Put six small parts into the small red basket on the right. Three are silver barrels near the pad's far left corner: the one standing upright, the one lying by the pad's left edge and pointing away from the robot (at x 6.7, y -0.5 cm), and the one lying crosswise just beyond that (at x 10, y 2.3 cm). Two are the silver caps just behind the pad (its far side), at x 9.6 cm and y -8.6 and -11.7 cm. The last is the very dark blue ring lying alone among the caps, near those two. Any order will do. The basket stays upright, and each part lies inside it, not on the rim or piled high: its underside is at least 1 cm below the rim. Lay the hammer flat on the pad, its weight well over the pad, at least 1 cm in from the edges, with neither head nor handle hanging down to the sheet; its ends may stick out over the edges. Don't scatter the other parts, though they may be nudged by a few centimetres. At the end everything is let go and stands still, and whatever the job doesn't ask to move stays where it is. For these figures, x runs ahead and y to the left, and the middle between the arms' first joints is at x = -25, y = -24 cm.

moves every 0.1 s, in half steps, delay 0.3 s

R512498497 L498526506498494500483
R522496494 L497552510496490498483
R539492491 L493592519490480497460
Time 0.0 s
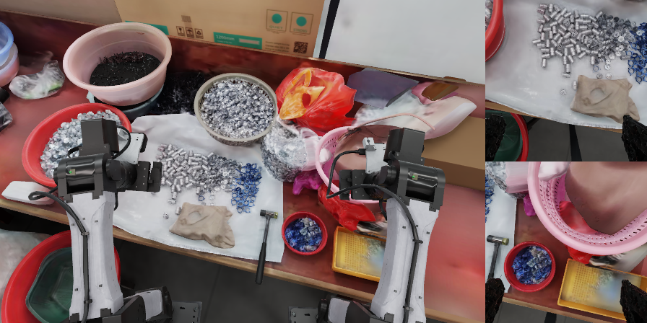C556 R573666341502589545600500497094 L438663348504587549600500492094

R547488488 L490604527492472497469
R553484486500494502500 L487612537492466499465
R551482482500490502500 L485616543494464498481
R547484480500488502500 L484622547490462497490
R543484481498488504500 L484634547482460495500
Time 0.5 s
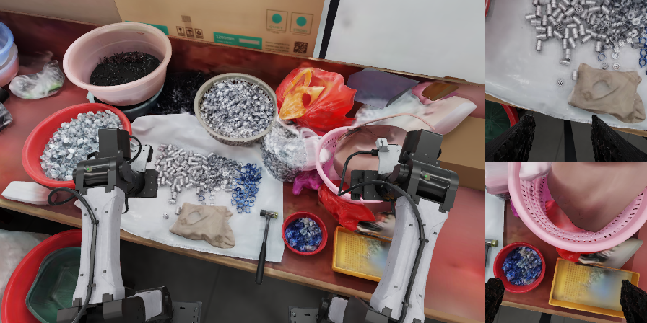C556 R581666340505589545600499492094 L438681348503593537600497501043

R531486484498488504500 L487634541482464497500
R521488486498488504500 L491630533484468497500
R501494488498488506500 L494608523486478499500
R491494491498490506500 L494590521488486501500
R483494493500490506500 L495566516490492503500
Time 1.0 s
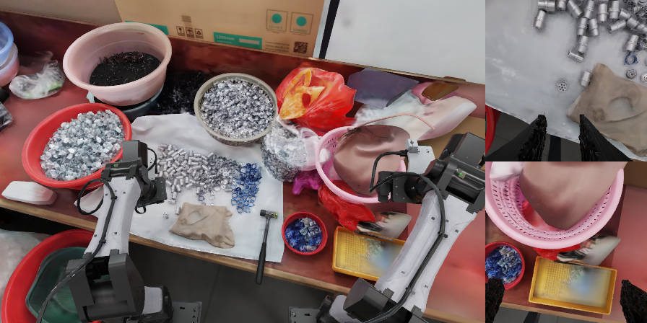C556 R594663338506589545600498491094 L436708353500598522598495522029

R486494495500492504500 L497552508492494503500
R486494495500494504500 L496530504494496502500
R488494495500496504500 L498518500
R490496495 L498510498
R492498497 L498508496
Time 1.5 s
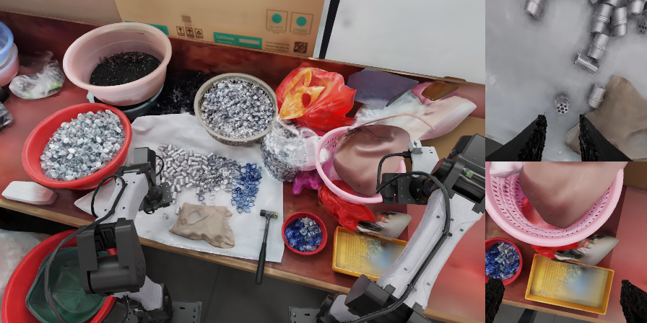C556 R595663337504589545600498495094 L435724356500599514596496529029

R496498498 L498508494
L498508494
L500508494
L500506494
L500504496
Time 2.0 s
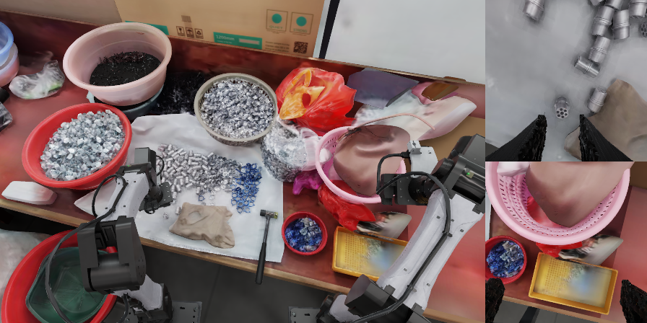C556 R594663336502589545600500497094 L435725356500599514596496529029

L500502496
L502502496
L502502496
L502502496
hold
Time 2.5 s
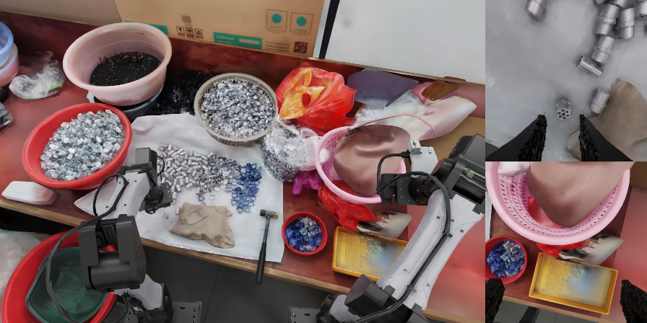C556 R594662336502589545600500497094 L435725356499599513595497530029

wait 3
L502514496494500498500
L501530492488500499500
L503542490484500499500
L503546490482500497500
L503536492486500499500
L502530494490500499500
L502518498494500498500
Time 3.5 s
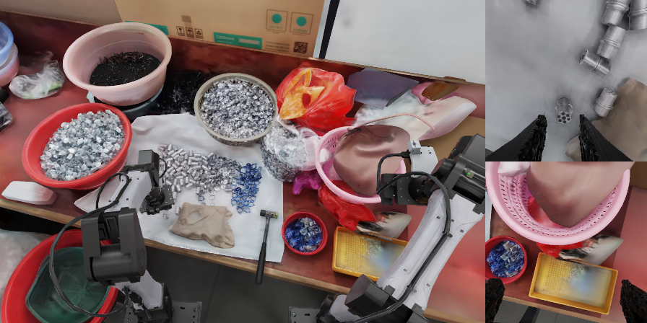C556 R594662336502589545600500497094 L435730354499600506595499530029

L500514500
L500508500
L500504502
L500502504
L500502504
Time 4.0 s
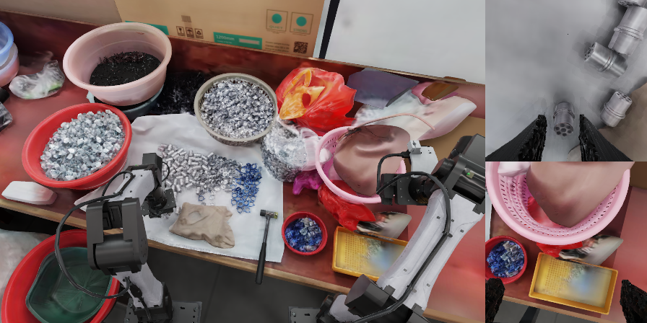C556 R594662336502589545600500497094 L436735353500600499595500530029

L500502504
L500502504
hold
hold
hold
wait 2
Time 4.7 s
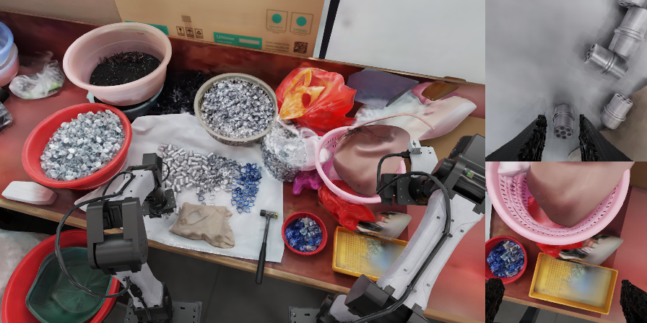C556 R594662336502589545600500497094 L436736353500600499595500530029

L500500500498500500479
L500500500498500500479
L500500500498500500489
L500498500500500500495
L500498500500500500495
L500498500500500500495
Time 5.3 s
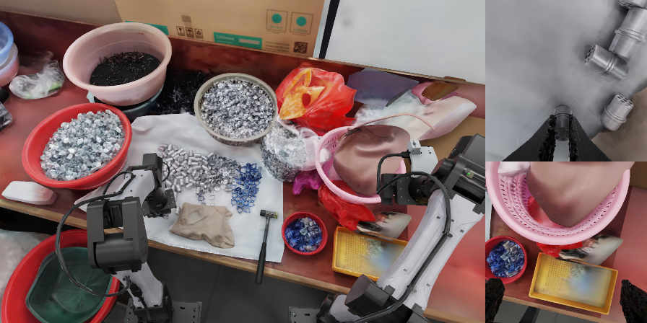C556 R594662336502589545600500497094 L436736353500600499595500530012

L500480500504500500490
L500462500508500501490
L500430502514500501490
L500398502518500503490
L540376495518498499490
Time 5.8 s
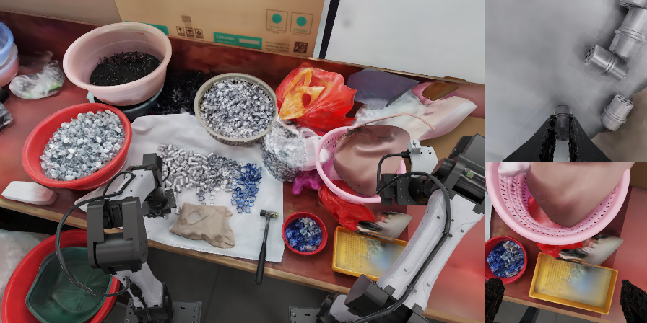C556 R594662336502589545600500497094 L436736353500600499595500530012

L577368488514498495490
L626404474507496491490
L653440458501492488490
L662468449499488484490
L665476451499484482490
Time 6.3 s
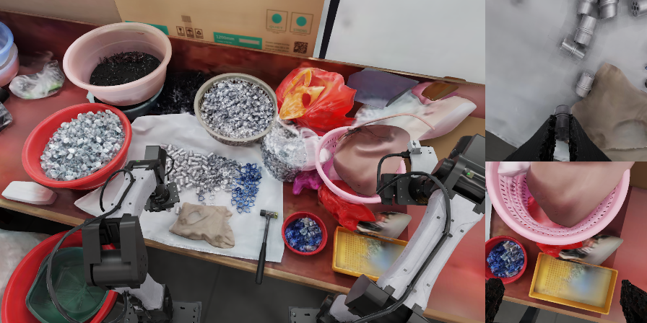C556 R594662336502589545600500497094 L443722354500600507596498528012

L663478455501480482490
L663478459503480482490
L668478467503480482490
L673478480504478480490
L677482486504478478490
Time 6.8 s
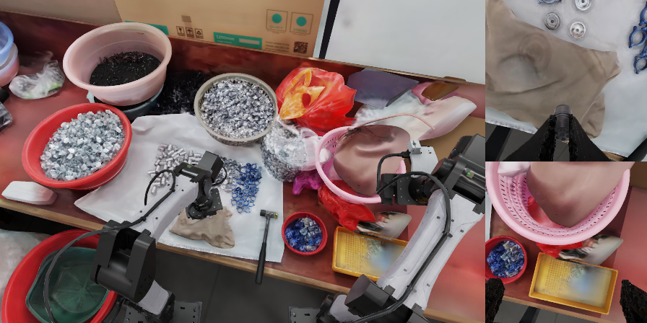C556 R594662336502589545600500497094 L477719345505600505597494525012

L677482486504478478490
L681480486504480476490
L683480483504482476490
L683484481504482476490
L681488482502484478490
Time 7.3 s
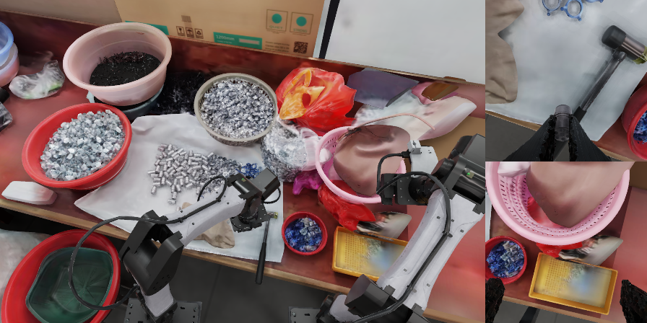C556 R594662336502589546600500497094 L506719337509599505595490529012

L657494486501486482490
L634498489499488488490
L592498493497490492490
L566496495498492496490
L528494496498494500490
